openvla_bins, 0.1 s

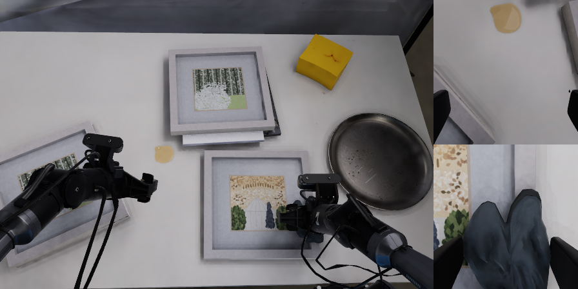R 204 161 834, -6 15 99, 100 2 6, 73. L -182 75 780, 26 5 96, 95 15 -27, 100. Camera 860, 4 -42 -91

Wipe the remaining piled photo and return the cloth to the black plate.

132 125 125 126 128 129 157 128 128 128 128 128 128 255
